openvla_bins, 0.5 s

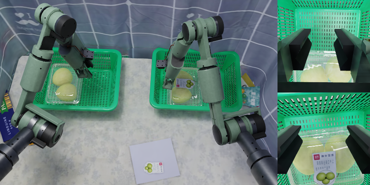R 106 -55 1202, -10 34 94, 15 -92 35, 52. L -180 -82 1162, 22 39 90, -3 92 -39, 28. Camera 1180, 0 -42 -91

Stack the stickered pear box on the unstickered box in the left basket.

125 127 128 130 125 122 180 128 128 128 128 128 128 101
